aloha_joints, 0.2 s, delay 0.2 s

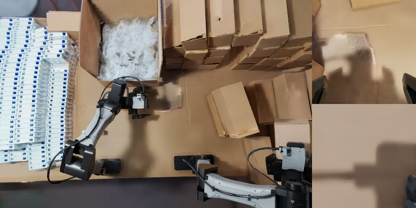R joints -97 81 120 -97 -35 -93, 68 -488 409, 52 -50 -70, -5 -83 55, 94. L joints -21 99 57 -22 50 58, 294 -15 106, -1 -82 -57, -100 1 0, 98. Camera 170 -47 1101, 12 -1 -99, -4 -100 0
[-0.362, 1.727, 0.992, -0.377, 0.876, 1.008, 1.00, -1.687, 1.413, 2.089, -1.691, -0.606, -1.624, 0.96]

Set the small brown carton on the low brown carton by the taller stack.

[-0.362, 1.727, 0.992, -0.377, 0.876, 1.008, 1.00, -1.761, 1.532, 2.016, -1.639, -0.532, -1.711, 0.93]
